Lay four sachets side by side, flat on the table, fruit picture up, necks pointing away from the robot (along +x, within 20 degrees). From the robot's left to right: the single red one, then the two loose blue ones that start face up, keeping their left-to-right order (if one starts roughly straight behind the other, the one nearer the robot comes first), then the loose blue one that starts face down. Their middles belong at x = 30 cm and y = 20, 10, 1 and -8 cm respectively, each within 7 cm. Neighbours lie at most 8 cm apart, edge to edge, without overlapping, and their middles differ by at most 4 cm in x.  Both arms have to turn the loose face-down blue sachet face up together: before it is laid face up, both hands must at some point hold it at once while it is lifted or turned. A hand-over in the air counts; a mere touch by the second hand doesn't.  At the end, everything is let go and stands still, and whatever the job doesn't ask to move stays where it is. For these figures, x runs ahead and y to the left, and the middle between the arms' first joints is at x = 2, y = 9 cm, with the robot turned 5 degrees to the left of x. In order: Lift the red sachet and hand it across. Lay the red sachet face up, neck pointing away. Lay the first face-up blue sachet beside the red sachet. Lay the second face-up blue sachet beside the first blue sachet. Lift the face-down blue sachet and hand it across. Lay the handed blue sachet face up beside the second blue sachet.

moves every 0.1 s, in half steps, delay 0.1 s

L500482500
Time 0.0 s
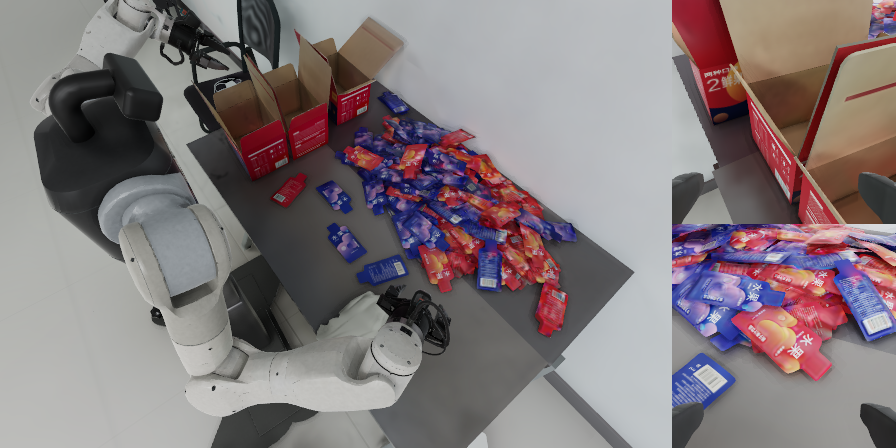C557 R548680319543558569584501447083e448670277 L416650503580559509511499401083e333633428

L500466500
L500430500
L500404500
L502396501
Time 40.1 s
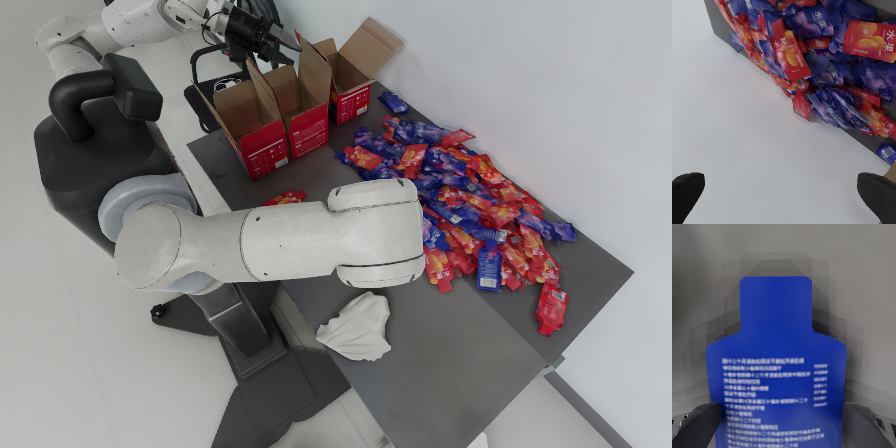C557 R532704348499600500468500595064e511581300 L477617449586549488463578551082e345608447

R499450504503496500490 L503504380420524509500
R495460506506490502490 L503504375420530509500
R491470511509482505490 L502502372421532507500
R486468514515472507490 L502504372425538508500
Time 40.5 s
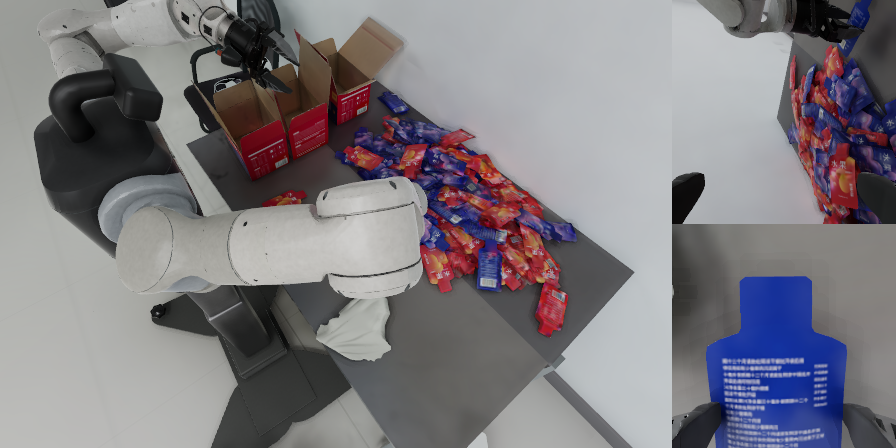C557 R531697349498600502463497593064e509577295 L477617426578536449465593512082e349605449

R482462519520462507490 L501506373428542508500
R477452525528452507490e486518423 L502506395442536507500
R469442531535444508490e482530418 L500506412455532504500
R465432539543438505490 L501504449475520502500
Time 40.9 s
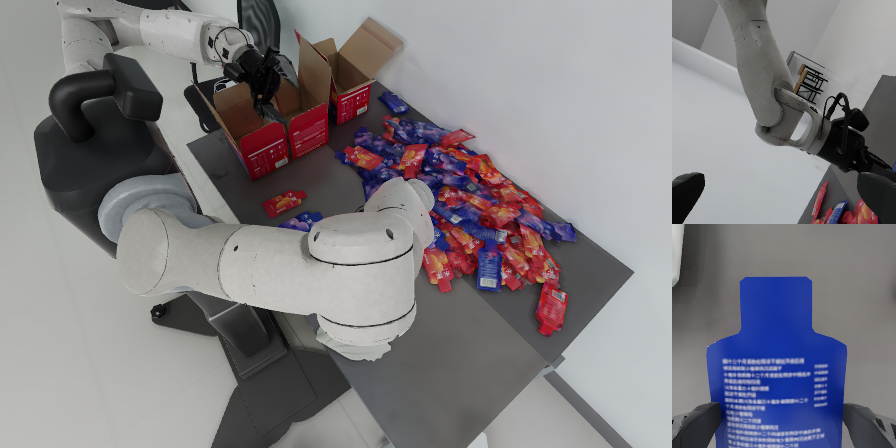C557 R526689353489598517436480574064e507579284 L477616401558507419460589479082e360597454

R462428539548434501490 L502508478489510504500
R461424541552434497490 L504500495
R461422541555432493490e477516455 Le499512502
R458418541560432487490e478510464 Le494514501
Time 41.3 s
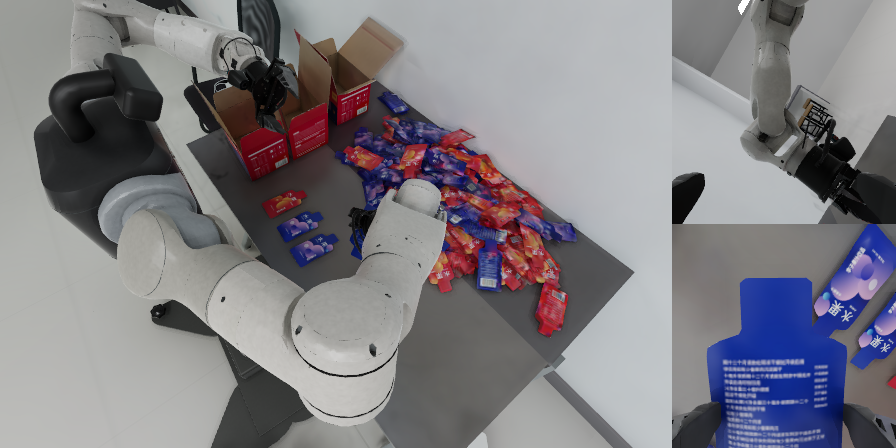C557 R517673362473586544409462519064e502588268 L478617395551501414457587475082e367595456

R461420535562434481490
R461424535563442480490
R461426535564446476490
R461424535566452471490
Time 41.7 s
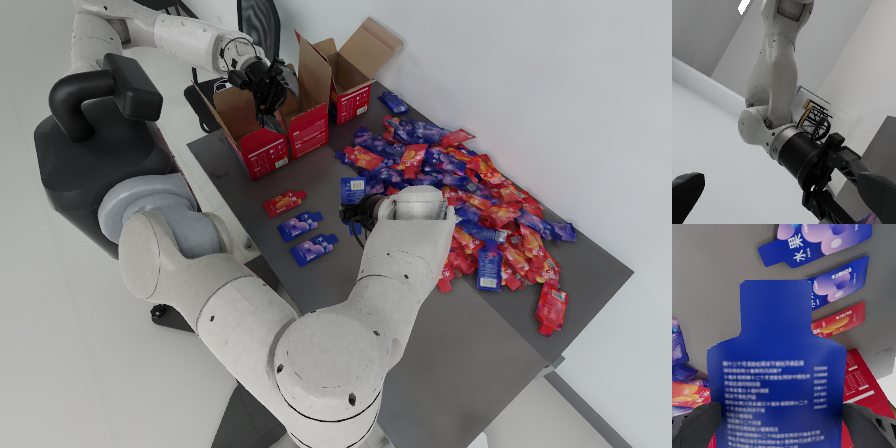C557 R510658369462568563408478468064e499591262 L478617396551501414457586475082e367597457

R461426535567456470490
R458426535569460467490
R459430534571466465490
R459430534570472462490 Le494512501
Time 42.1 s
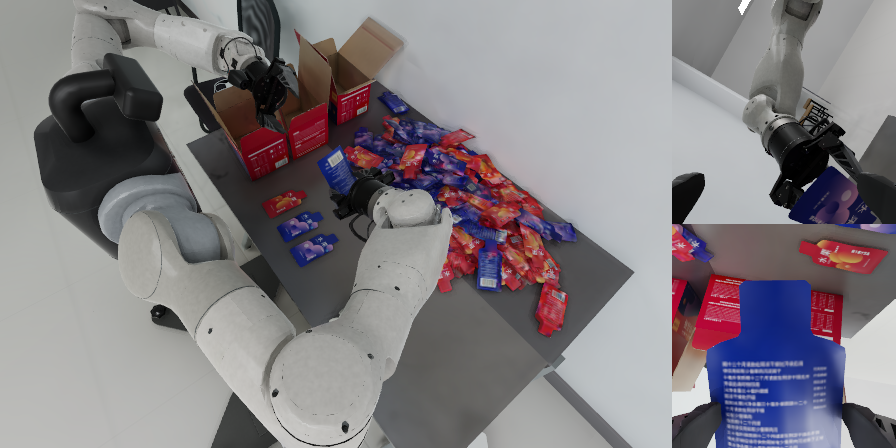C557 R502642376453542578423524441064e497595260 L478617396552500414457586474082e367597457

R462434531568478462490 Le494512501
R464438527562484466490
R465446526556488471490
R469456521546492476490
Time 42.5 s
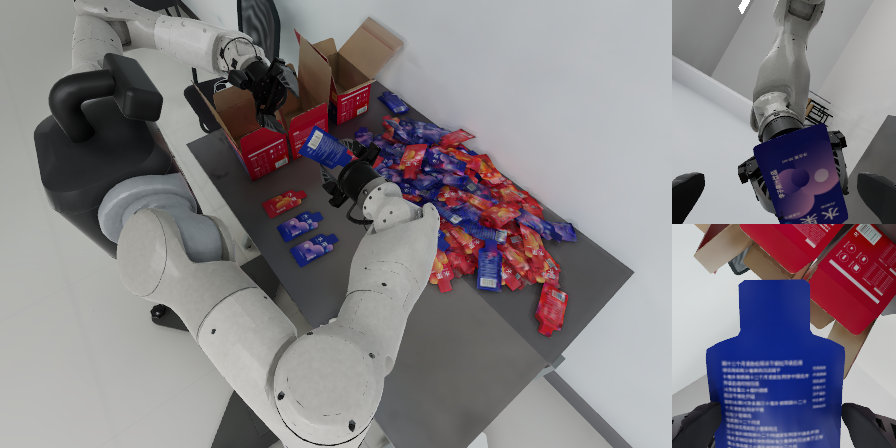C557 R496628383450515585444569455064e498597260 L478617396552500414457586474082e367598457

R476466516535494480490
R483478512524496486490
R486484507518498491490
R492492504508498496490
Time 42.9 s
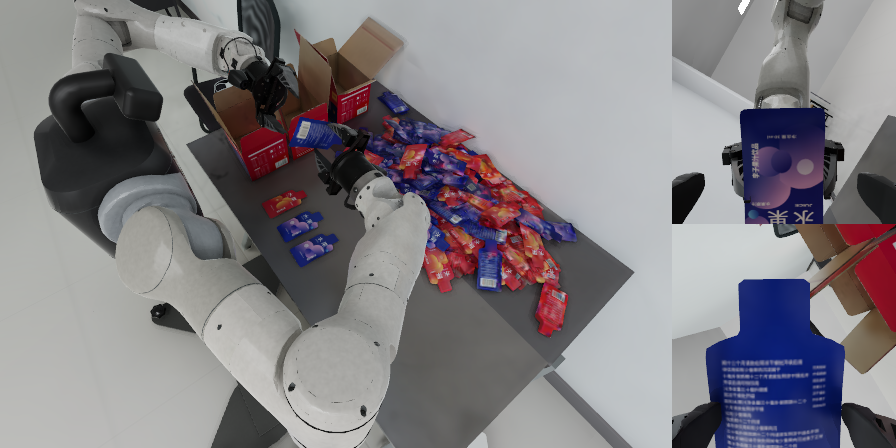C557 R492621386448501586456586473064e499597262 L478617396552501414457586474082e367598457

R494496501504498498490
hold
hold
hold
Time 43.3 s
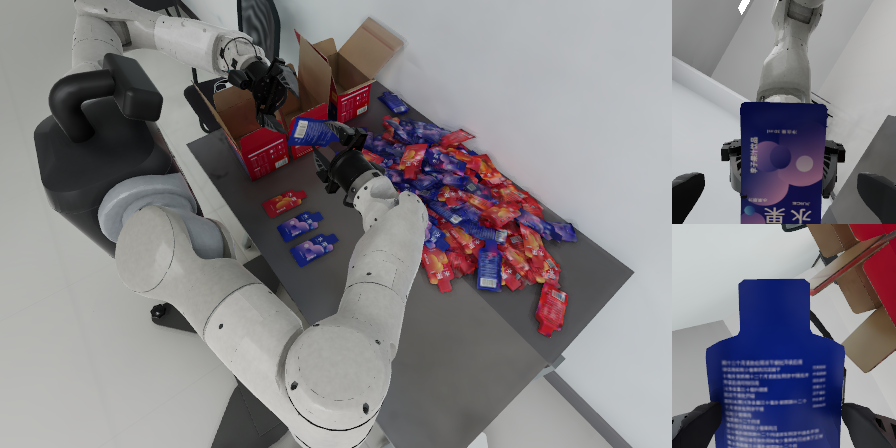C557 R491621386448500585457587474064e500597262 L478617396552501414457586474082e367598457

hold
L501500496
L505500491501498498500
L513500475
L520500460501502496500
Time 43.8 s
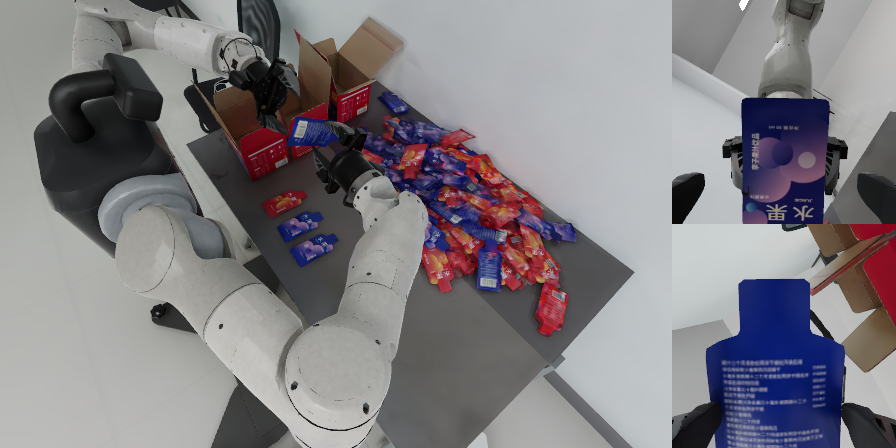C557 R491621386448500585457587474064e500597262 L479617395553501415458587474082e368598457

L523500454
L523502454
L520500457
L518500460
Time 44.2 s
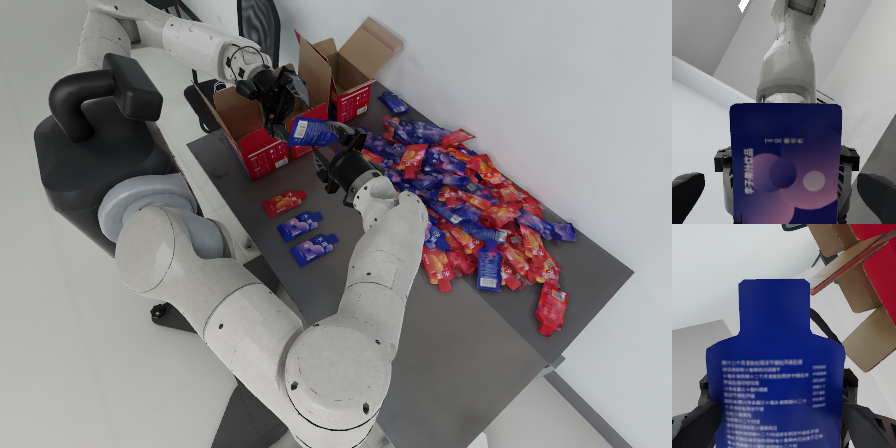C557 R491621386448500585457587474064e500597262 L484617387553500415459588475082e374597458

L511500471
L505500481
L502500488
L501500493
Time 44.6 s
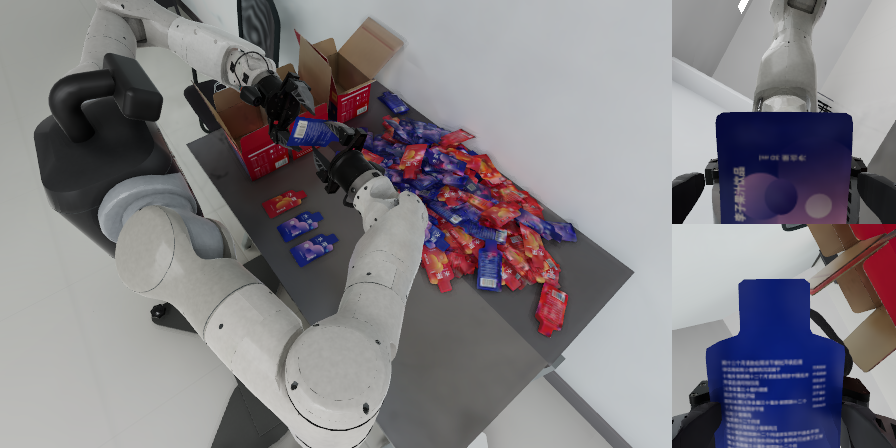C557 R491621386448500585457587474064e500597262 L487617383553500415459588475082e379596459

L499500494e504486498
L498500496e504488498
L498500496
L498500496
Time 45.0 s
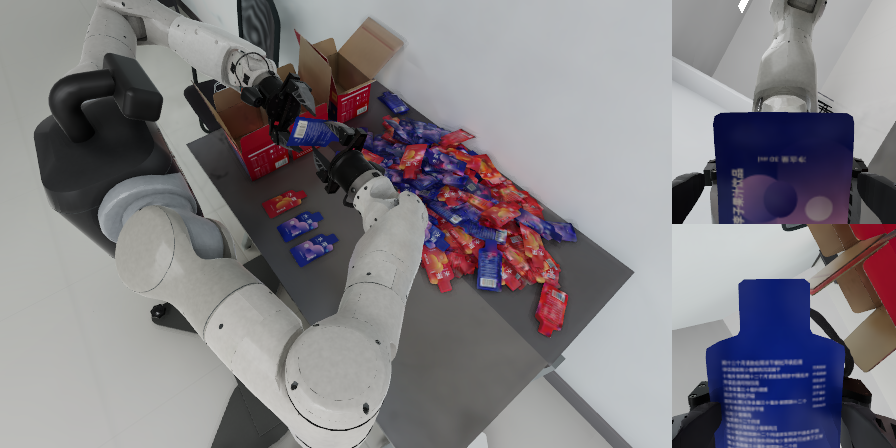C557 R491621386448500585457587474064e500597262 L487617382553500415459588475082e380595459

hold
hold
hold
L498498499501500498473
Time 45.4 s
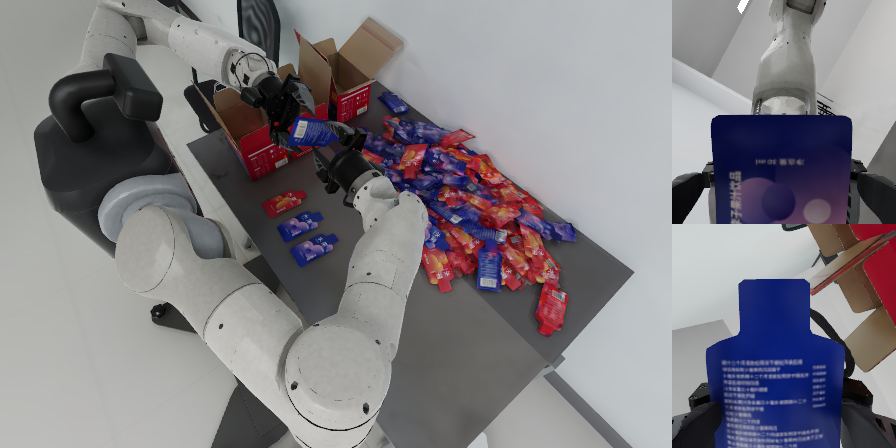C557 R491621386448500585457587474064e500597262 L487617382552500415459588475082e380595459

L500498500500500500473
L502500501500498500484
L502500501500498500491
L502500501500500500491
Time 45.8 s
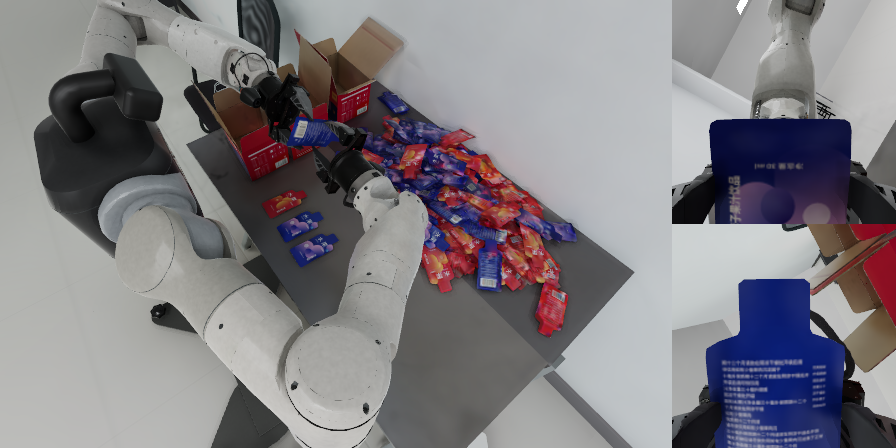C557 R491621386448500585457587474064e500597262 L487617381552500415459588475064e380594459

L502500501500500500491
hold
hold
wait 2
R500500500500500500519
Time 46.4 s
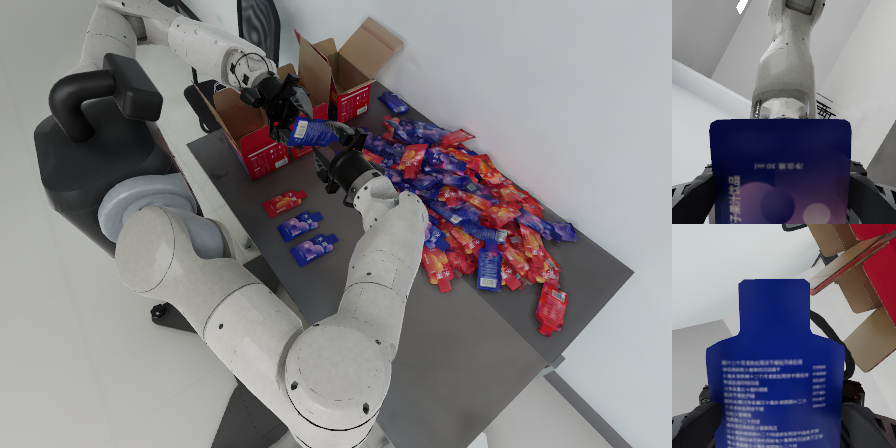C557 R491621386448500585457587474064e500597262 L487617381552500415459588475064e380594459

R500500500500500500519
R505500491500500500514
R510500482
R525500466
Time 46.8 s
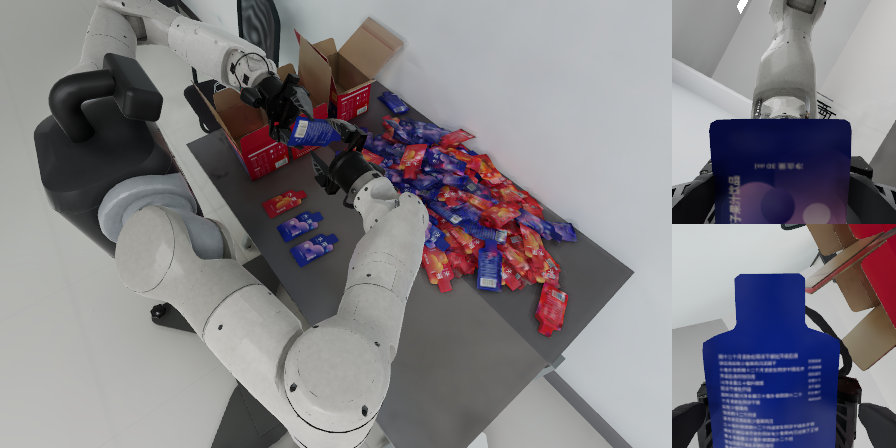C557 R492621385447500585457587474081e498598260 L487617382552500415459588475064e380594459

R533500454
R537502450496504502500
R537504450493502502500 L498502499
R534518450479502503500 L500520490510500503490
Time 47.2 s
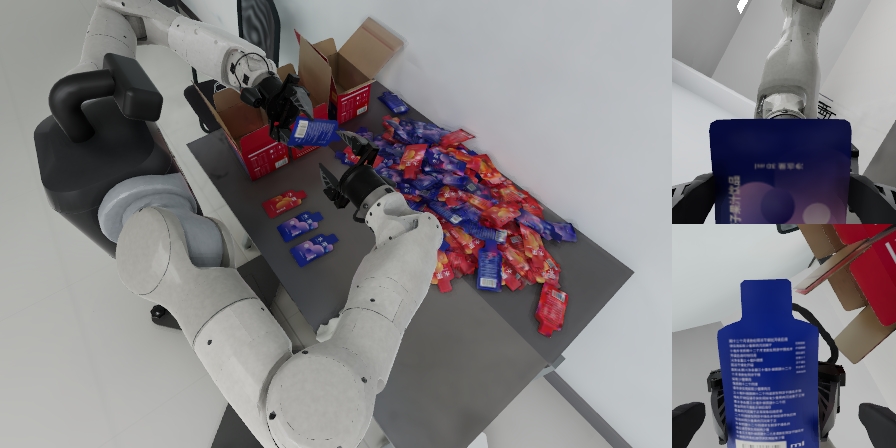C557 R497622376447501585456585472081e494602256 L487617382552500415459588475064e380594459

R535534451466504506500 L501536483522500505490
R543548432451508512500 L501566464539504509490
R555562415437512513500 L503590453549504512490
R562566403432520513500 L500610440561508517490
